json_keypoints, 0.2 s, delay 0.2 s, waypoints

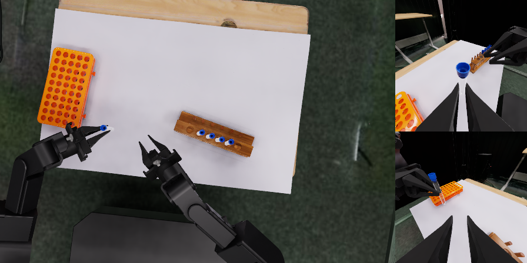R 471 14 190, 67 65 -36, 68 -73 -3, 27. L 490 130 186, 50 -79 -36, -84 -54 2, 11. Camera 469 -128 1507, 4 1 -100, 12 -99 0
{"right": {"points": [390.6, -63.8, 233.0, 455.4, 31.0, 190.9, 487.4, -3.0, 189.4]}, "left": {"points": [430.4, 224.4, 229.1, 477.4, 121.7, 185.9, 503.4, 138.4, 185.4]}}

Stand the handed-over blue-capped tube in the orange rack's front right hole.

{"right": {"points": [358.3, -85.7, 205.5, 455.4, -21.5, 167.6, 471.6, -66.1, 163.7]}, "left": {"points": [435.2, 334.8, 210.2, 487.7, 238.9, 159.1, 508.0, 253.7, 158.3]}}
